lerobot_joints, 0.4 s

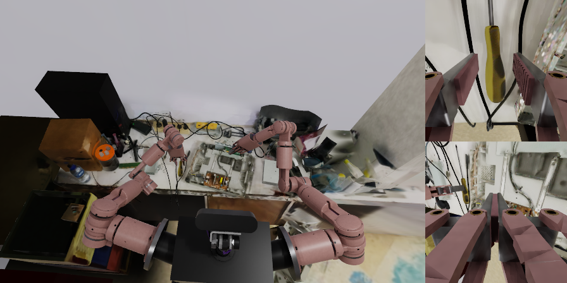R joints -37 102 109 -75 22 112 26, 473 -38 202, 6 57 -82, -8 -81 -58, 0. L joints -134 -93 116 -78 -28 111 -51, 468 257 47, -3 -5 -100, 6 -100 5, 38. Camera -154 25 1254, 55 3 -84, 6 -100 0
{"right_j1.pos": -36.7, "right_j2.pos": 101.6, "right_j3.pos": 108.9, "right_j4.pos": -74.6, "right_j5.pos": 22.3, "right_j6.pos": 111.8, "right_j7.pos": 25.9, "right_grip.pos": 0, "left_j1.pos": -133.6, "left_j2.pos": -93.3, "left_j3.pos": 115.8, "left_j4.pos": -78.2, "left_j5.pos": -27.8, "left_j6.pos": 110.8, "left_j7.pos": -51.0, "left_grip.pos": 47}

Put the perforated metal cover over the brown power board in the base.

{"right_j1.pos": -36.7, "right_j2.pos": 101.6, "right_j3.pos": 108.9, "right_j4.pos": -74.6, "right_j5.pos": 22.3, "right_j6.pos": 111.8, "right_j7.pos": 25.9, "right_grip.pos": 0, "left_j1.pos": -135.7, "left_j2.pos": -93.2, "left_j3.pos": 115.1, "left_j4.pos": -79.9, "left_j5.pos": -28.8, "left_j6.pos": 114.0, "left_j7.pos": -51.9, "left_grip.pos": 74}
